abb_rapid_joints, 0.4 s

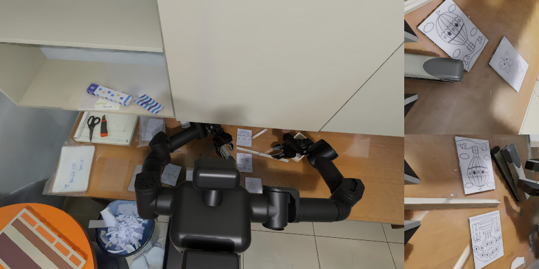R joints -27 -78 44 -87 -33 -1 62, 405 -377 65, 13 63 -77, 98 -20 0, 45. L joints -60 12 -74 -65 3 -8 -82, 389 -94 50, -44 -44 -79, -61 78 -9, 64. Camera -176 37 1209, 51 2 -86, 7 -100 2
T_ROB_R: MoveAbsJ [-26.6,-77.8,44.4,-87.4,-32.9,-1.0,61.6], vmax, fine, tool0;
T_ROB_R: g_MoveTo 45.3;
T_ROB_L: MoveAbsJ [-60.0,12.1,-73.5,-65.2,3.3,-8.2,-81.7], vmax, fine, tool0;
T_ROB_L: g_MoveTo 64.1;

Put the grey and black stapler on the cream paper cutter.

T_ROB_R: g_MoveTo 44.5;
T_ROB_L: MoveAbsJ [-58.4,10.1,-75.3,-60.9,2.0,-11.0,-79.3], vmax, fine, tool0;
T_ROB_L: g_MoveTo 24.3;
